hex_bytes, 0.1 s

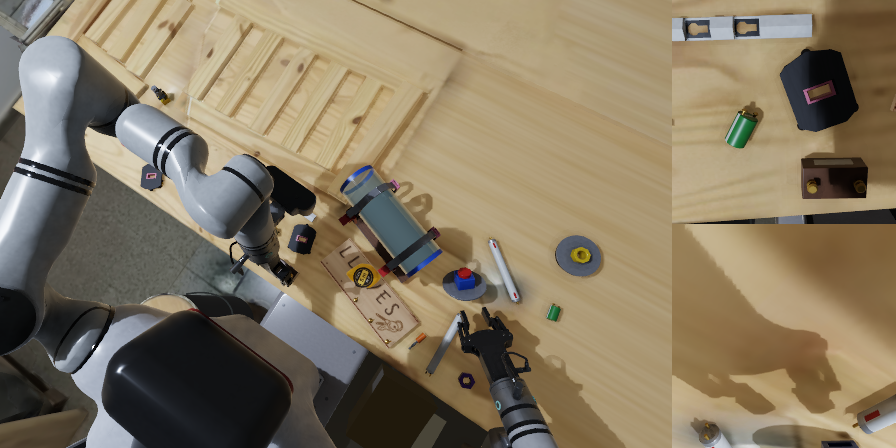R 198 704 -45, -11 67 73, -99 0 -15, 36. L -194 660 46, -15 97 -20, 80 0 -61, 62. Camera 763, -10 97 20, 99 10 0

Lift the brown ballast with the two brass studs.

8008008008008008006BE8518038757FB80480A087
